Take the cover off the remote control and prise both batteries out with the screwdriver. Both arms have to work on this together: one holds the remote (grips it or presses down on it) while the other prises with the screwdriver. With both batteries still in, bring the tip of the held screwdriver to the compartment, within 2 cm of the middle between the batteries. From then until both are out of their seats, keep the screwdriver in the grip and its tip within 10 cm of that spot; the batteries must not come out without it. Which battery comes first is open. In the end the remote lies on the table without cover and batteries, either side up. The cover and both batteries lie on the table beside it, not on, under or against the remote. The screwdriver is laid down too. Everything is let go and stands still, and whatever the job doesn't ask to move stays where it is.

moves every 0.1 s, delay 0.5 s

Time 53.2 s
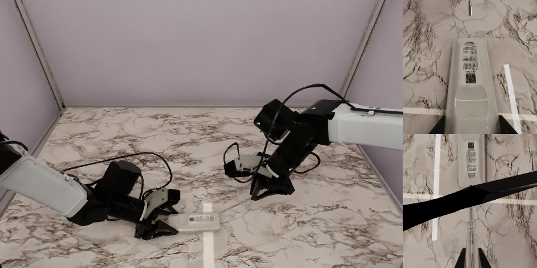C541 R531631347460591494494504600013 L485655345582557504506499400051

L497503499
L497503499
L497503499
L497504499
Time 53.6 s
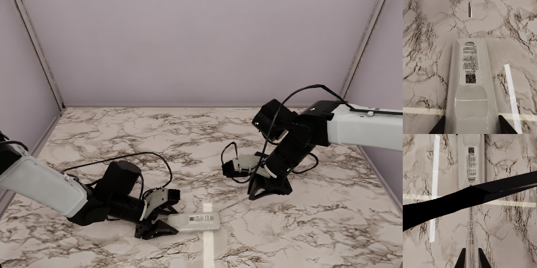C541 R529631347459591495493502600013 L485655345582558504506499400051

L497503499
R500497500 L497503499
R500497500 L497503499
R500497500 L497503499
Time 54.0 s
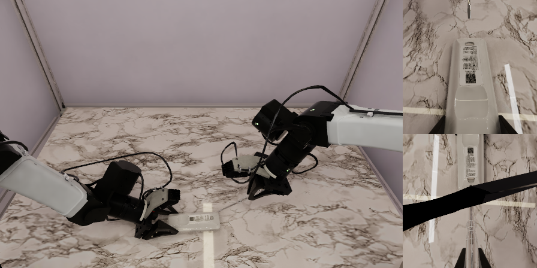C541 R529631347458591495493502600013 L485655345582558505506500400051

R497500500500500499490 L497503499
R495503500 L497503499
R495504501500500498490 L497503499
R494505502 L497503499
R493508503500501497490 L498503499
R492509504500501497490 L498503499
R492509504 L498503499
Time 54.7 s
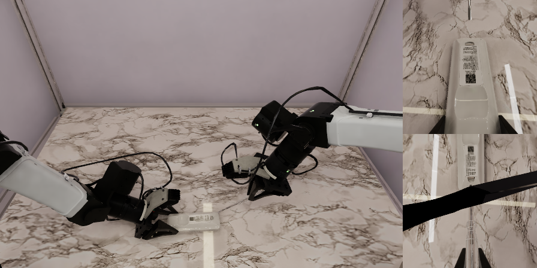C541 R529632347459591496492501600013 L485655345582558505506500400051

R493508505 L498503499
R494504506 L498503499
R495503505 L498503499
R496503504 L498503499
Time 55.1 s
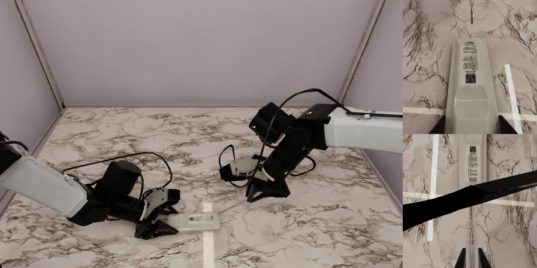C541 R528633346461592496491501600013 L485655345582558505506500400051

R497503503 L498503499
R497503503 L498503499
R497503503 L498503499
R497503503 L498503499
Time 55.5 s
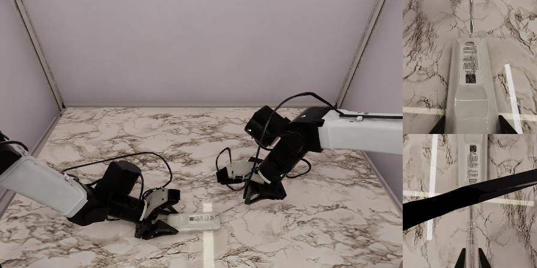C541 R527634346461592497491500600013 L485655345582558505506500400051

R497503502 L498503499
R497503502 L498503499
R497502503 L498502499
R497500503 L499502500
R497500503
R497500503
R497500503
R497500503
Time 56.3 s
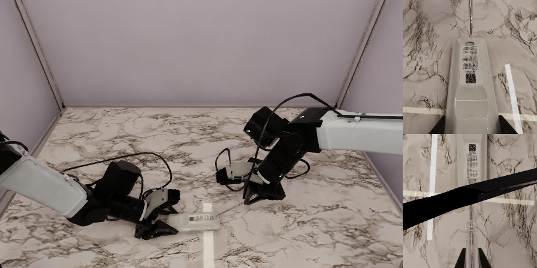C541 R527635347462592496492501600013 L485655345582558505506500400051

R497500503
R497499503
R497497503
R498496502
R499497502
R499497501
R499497501
R498500502
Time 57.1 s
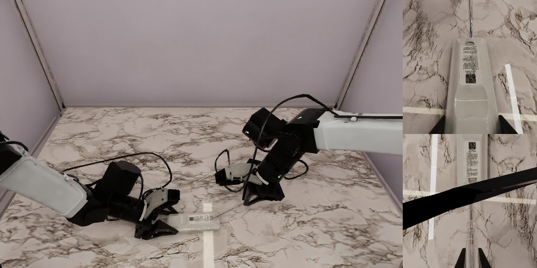C541 R527636347462593496492501600013 L485655345582558505506500400051

R498503502
R498503502
R498506501
R499508500
R500509499
R501508498
R503507497
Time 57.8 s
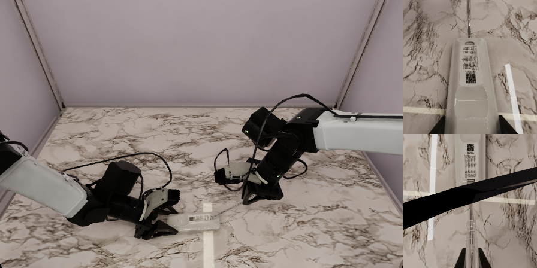C541 R526636347462592496492501600013 L485655345582558505506500400051

R504507496
R504507495
R504508495
R504507495
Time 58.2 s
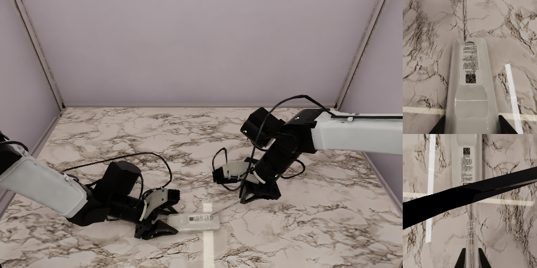C541 R525637349461592498492499600013 L485655345582558505506500400051

R505508495
R505508495498500498490
R505508495498500498490
R505508495498500498490
R505508495498500498490
R505508495498500498490
R505506496
R503504497
R503504498
R503504498
R502502498
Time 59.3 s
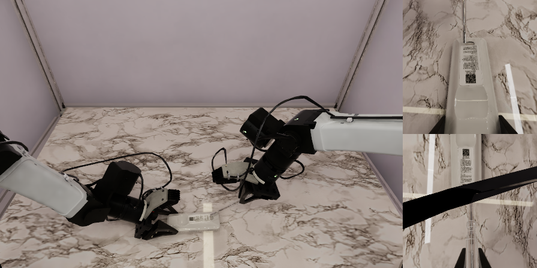C541 R525637348461592497492500600013 L485655345582558505506500400051

hold
hold
hold
hold
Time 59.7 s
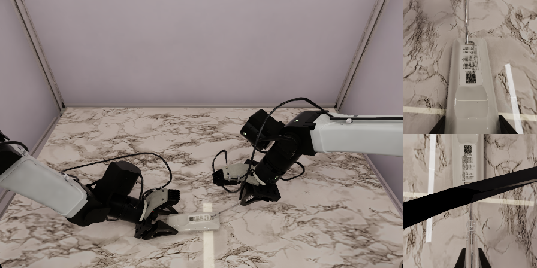C541 R525638348461592497492500600013 L485655345582558505506500400051

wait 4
R498504499499500502490
R494508499499500504490
R495511499499500509490
R497514498498500514490
R499514499498499520490
R499512500497498523490
R498508500498497524490
R498502500499497523490
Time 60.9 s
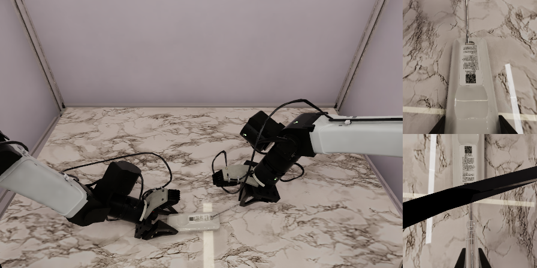C541 R525639348459591497492500600013 L485655345581558505506500400051

R496495500501497519490
R495488500501496516490
R494485500502496512490
R493484500502496510490
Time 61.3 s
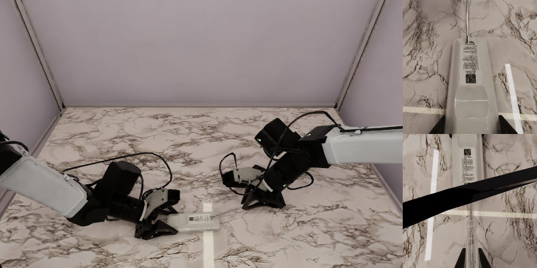C541 R527643348443582495495503600013 L485655345581558505506500400051

R492484498502495509490
R492484499502496509490
R492484499502496509490
R492484499502496509490
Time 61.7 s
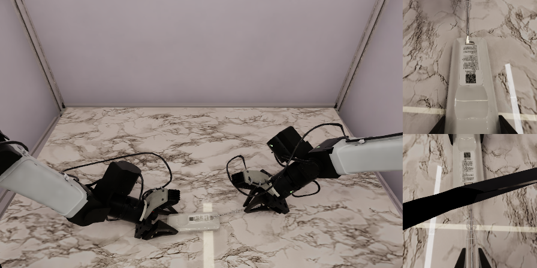C541 R528645347435575495496504600013 L485655345581558505506500400051

R492484499502496508490
R492484499502496508490
R492484499502496508490
R492484499502496508490
R492484499502496508490
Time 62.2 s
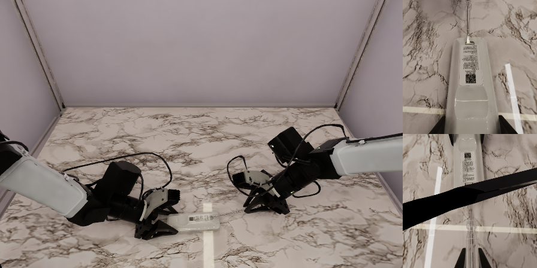C541 R528645347434575494496503600013 L485655345581558505506500400051

R492484499502496508490
R492484499502496508490
R492485499502496508490
R492486500501497507490
R492487500501497507490
R492487500501497507490
R492487500501497507490
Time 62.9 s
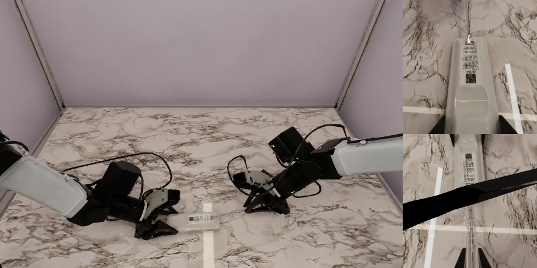C541 R528644347434575494495503600013 L485655345581558505506500400051

R492487500501497507490
R492487500501497507490
R492487500501497506490
R492488500501497506490
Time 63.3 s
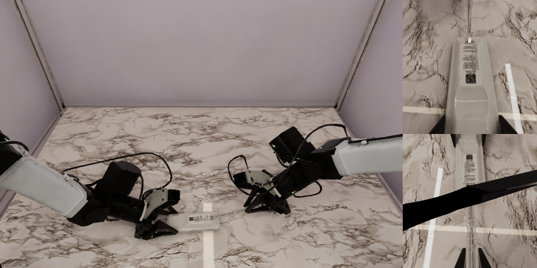C541 R528644347433574494494503600013 L485656345581558505506500400051

R492488500501498506490
R492489500501498505490
R494496502
R496501502
R497504503
R498505503
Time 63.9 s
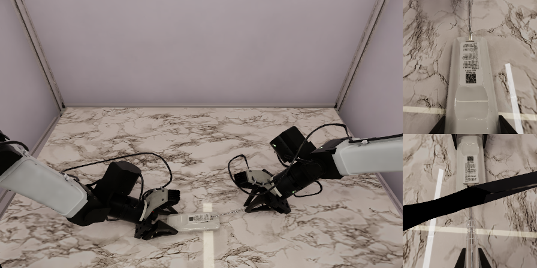C541 R528642347430571493493503600013 L485656345581558505506500400051

R498505503
R498506502
R499506502500501497490
R499507502500501497490
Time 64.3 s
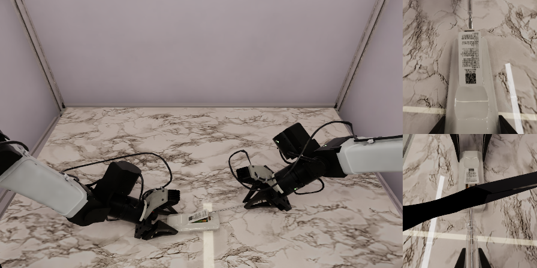C541 R527640347428569493492501600013 L485656345581558505506500400051

R500507502500501496490
R501509502500502495490
R502510503500502494490
R503511503500502494490
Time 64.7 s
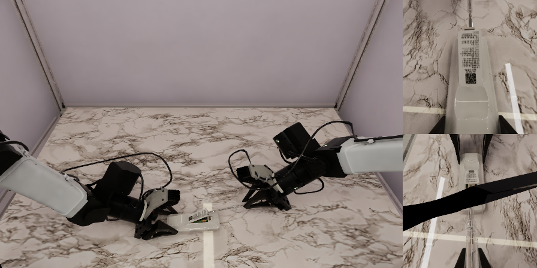C541 R527639347427568493491501600013 L485656345581558505506500400051

R503511503500502494490
R503511503500503493490
R503512504500503493490
R503512504500503493490
